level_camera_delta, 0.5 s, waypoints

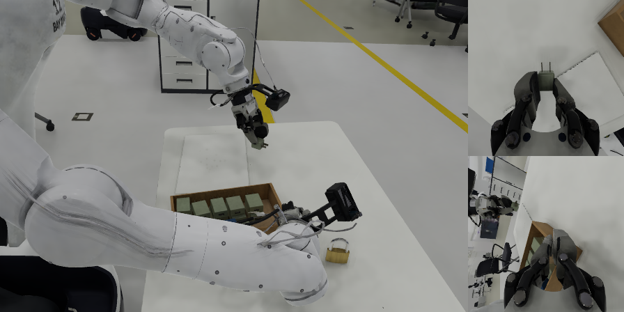R 133 540 589, 18 39 90, 44 79 -43, 0. L 64 521 868, 37 90 -23, -53 0 -85, 25. Camera 612, 0 55 83, 100 0 0

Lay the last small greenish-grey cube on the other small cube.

R495508498498500502500 L477502319500573501487
